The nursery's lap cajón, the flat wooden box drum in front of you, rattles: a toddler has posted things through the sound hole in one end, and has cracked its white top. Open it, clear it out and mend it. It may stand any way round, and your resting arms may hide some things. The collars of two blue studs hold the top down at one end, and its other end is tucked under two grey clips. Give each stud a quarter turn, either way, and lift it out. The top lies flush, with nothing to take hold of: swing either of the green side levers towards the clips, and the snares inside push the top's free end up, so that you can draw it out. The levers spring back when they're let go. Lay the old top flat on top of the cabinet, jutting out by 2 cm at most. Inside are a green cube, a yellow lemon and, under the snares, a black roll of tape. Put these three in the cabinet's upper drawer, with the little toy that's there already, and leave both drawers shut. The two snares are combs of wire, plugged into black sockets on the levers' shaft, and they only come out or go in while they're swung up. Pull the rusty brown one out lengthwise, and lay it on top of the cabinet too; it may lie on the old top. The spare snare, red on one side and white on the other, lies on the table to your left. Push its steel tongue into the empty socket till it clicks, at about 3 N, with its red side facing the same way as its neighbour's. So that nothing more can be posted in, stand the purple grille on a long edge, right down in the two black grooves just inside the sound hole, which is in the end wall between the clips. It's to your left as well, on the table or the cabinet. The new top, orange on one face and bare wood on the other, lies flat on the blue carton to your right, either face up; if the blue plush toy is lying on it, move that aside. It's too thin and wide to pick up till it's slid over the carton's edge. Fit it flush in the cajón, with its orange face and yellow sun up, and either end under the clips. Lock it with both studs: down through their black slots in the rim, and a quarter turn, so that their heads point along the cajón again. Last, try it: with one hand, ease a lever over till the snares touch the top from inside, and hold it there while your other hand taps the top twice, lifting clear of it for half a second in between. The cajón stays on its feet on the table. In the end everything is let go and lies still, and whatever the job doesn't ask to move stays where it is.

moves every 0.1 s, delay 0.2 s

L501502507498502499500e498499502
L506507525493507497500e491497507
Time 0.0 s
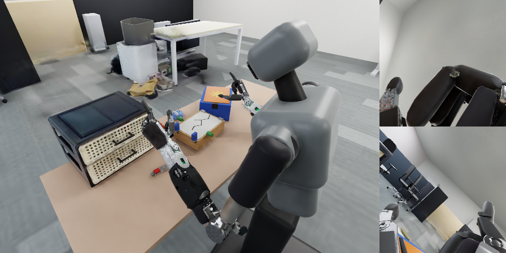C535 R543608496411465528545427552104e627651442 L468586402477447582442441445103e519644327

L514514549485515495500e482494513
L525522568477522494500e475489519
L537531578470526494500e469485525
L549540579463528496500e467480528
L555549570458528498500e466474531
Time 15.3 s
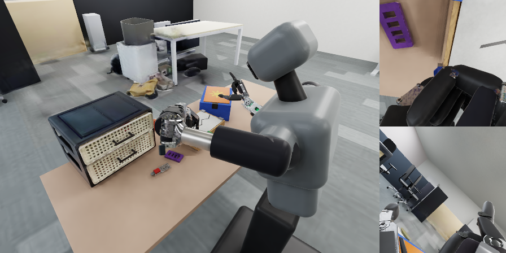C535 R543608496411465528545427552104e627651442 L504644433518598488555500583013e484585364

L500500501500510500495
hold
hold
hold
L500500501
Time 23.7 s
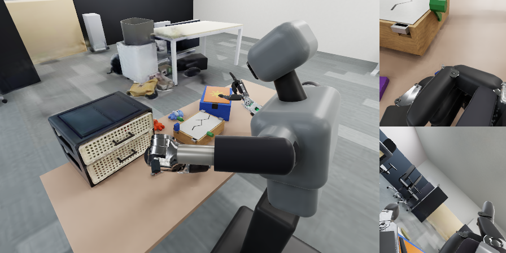C535 R543608496411465528545427552104e627651442 L511662409536547581591500460023e480583341

hold
L498480496
L496460492
L496471496
L499491500
hold
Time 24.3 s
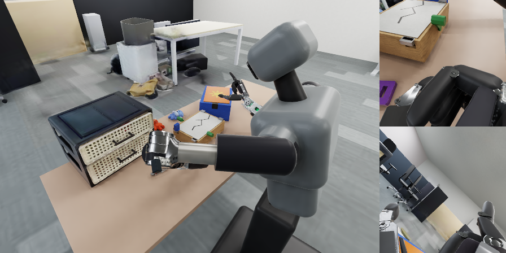C535 R543608496411465528545427552104e627651442 L510653407536546581591500459023e480578338

hold
L499498504500499500500e500500501
L498494513503495499500e500502503
L495488527507490498500e499505505
L491482539511485496500e499508508
L487475547513481494500e499511510
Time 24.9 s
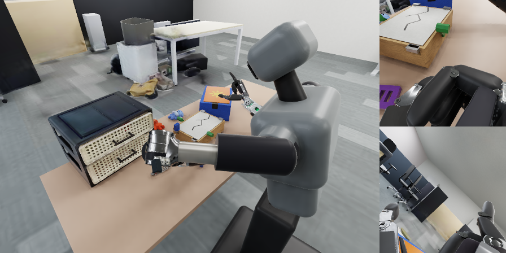C535 R543608496411465528545427552104e627651442 L509650413530542586594500467023e480578338

L484469552514477492500e500513512
L479464555515473489500e500516513
L474461554515469485500e501518515
L468461549514466481500e502519516
L464463541513464477500e503521516
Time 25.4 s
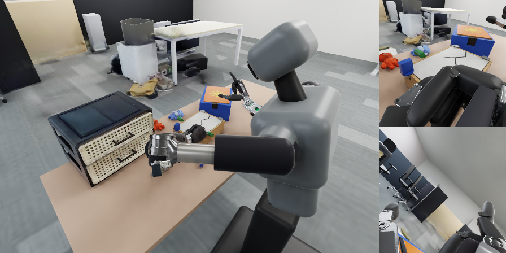C535 R543608496411465528545427552104e627651442 L499633440490516598598485512023e480585344

L460469533510463472500e504522516
L460478523507464468500e506523516
L461489515505464464500e507523515
L466501507502465460500e508523515
L474511501499468458500e509523514
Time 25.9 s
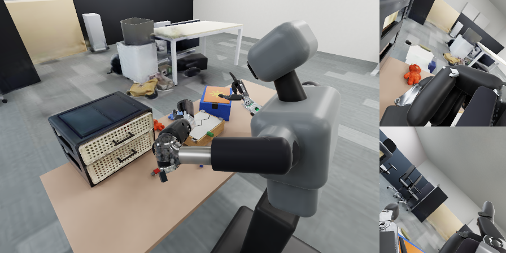C535 R543608496411465528545427552104e627651442 L481620455441521578556442558023e482595352

L484518497497473456500e510522513
L495523495496476456500e510521512
L503525494495479457500e511520511
L511524495495484459500e511518509
L515520495496487462500e510515508
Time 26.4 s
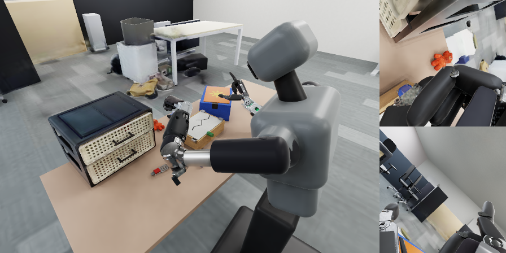C535 R543608496411465528545427552104e627651442 L472628454447574541466437570023e487606359

L517516496496490467500e509513506
L515512497497493473500e507510505
L512507498498496480500e506508504
L507504499499498488500e503505502
L502502500500499496500e501501501
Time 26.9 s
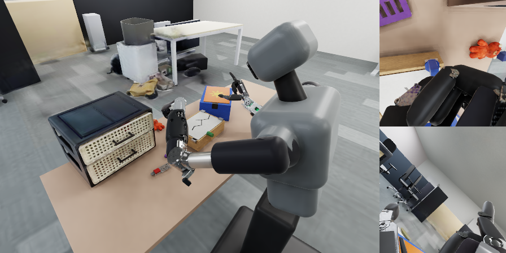C535 R543608496411465528545427552104e627651442 L480637452494596528426477563023e491613362

hold
hold
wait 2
L500503500499499500511
L500506500499499500511
L500506500500500500507
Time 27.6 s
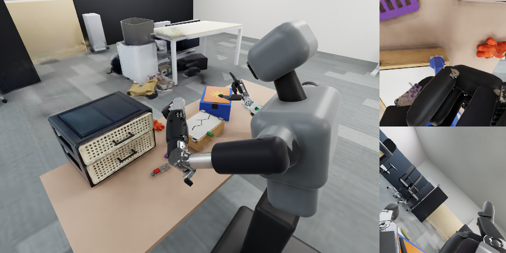C535 R543608496411465528545427552104e627651442 L481637452500596527424482562025e492614363

L500506499
L500505500e496494498
L500504500e495492498
L497503499
L499504500
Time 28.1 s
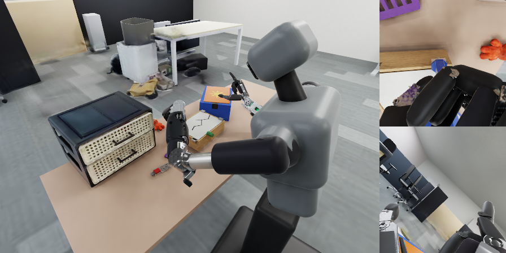C535 R543608496411465528545427552104e627651442 L482640452501596527424483562030e492614362

L499504500
L500504500
L500504500
L500504500e497496499
L500504500e497495499
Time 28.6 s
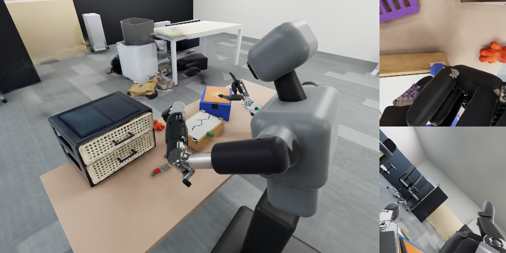C535 R543608496411465528545427552104e627651442 L481642452500596527423483562030e491614362

L498503499
L499503500
L500503500
hold
hold
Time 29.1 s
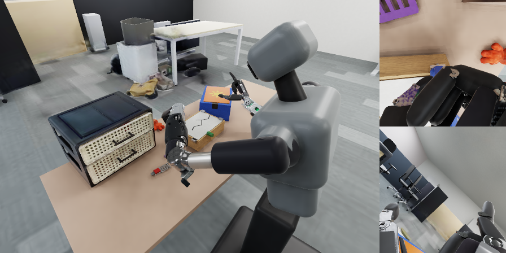C535 R543608496411465528545427552104e627651442 L481644452500596527423483562030e491613362

hold
hold
L500500500500500500467
L500500500500500500467
L500500500500500500492
L500500500500500500494
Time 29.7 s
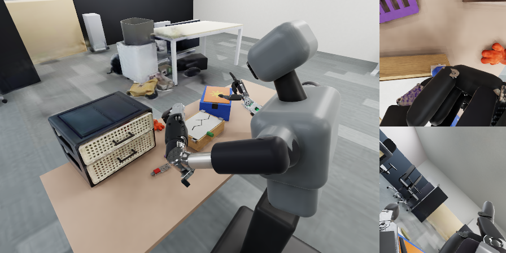C535 R543608496411465528545427552104e627651442 L481644452500596527423483562013e491613362

L500500500500500500494
L500500500500500500494
L500500500500508500494
L500500500500515500494
L500500499500517500494
L499500499500517500494
L499500500500517500494
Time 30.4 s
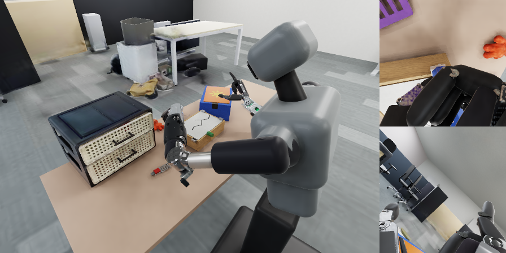C535 R543608496411465528545427552104e627651442 L481644452504596527434482573013e490612362

L499500500499516500494e495486502
L499500499499516500494e494485503
L499500499500517500494
L499500500500517500494
L499500500499516500494
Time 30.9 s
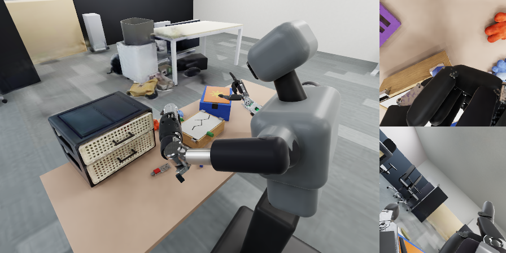C535 R543608496411465528545427552104e627651442 L481644452513596524464482591013e488607363

L500500500499516500494
L500500500500517500494e499487509
L500500500500510500494e499490506
hold
hold
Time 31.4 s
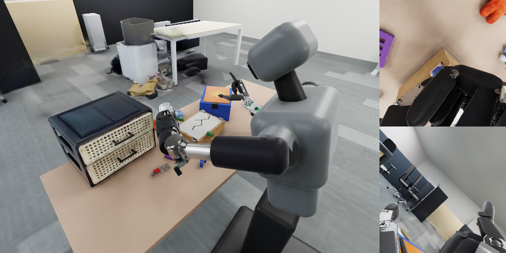C535 R543608496411465528545427552104e627651442 L481644452520596520489482598013e488604366

hold
L499500500499499508525
L499500500499499515525
L500500499499500517512
L500498500499501517505
L500498501499501518500
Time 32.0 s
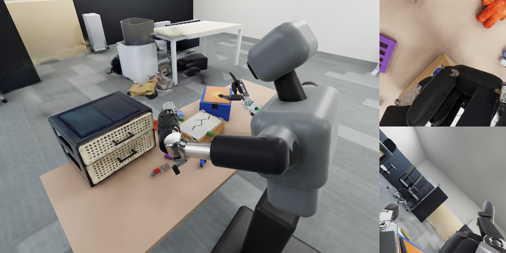C535 R543608496411465528545427552104e627651442 L481645452506598518492482598023e488602366

L500499501499500518505e497485502
L501499500499500517505e497484503
L500498500499501518500
L501499500499501510500
hold
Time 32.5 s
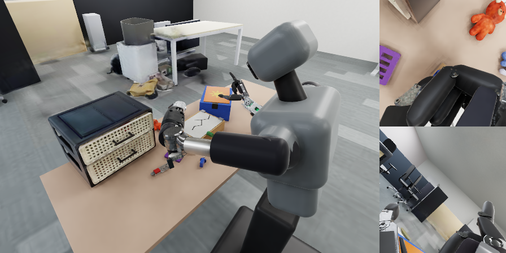C535 R543608496411465528545427552104e627651442 L481645452473595516497483598024e486597366

hold
hold
L500499500500500500473
L500499500500500500473
L500500500500500500494
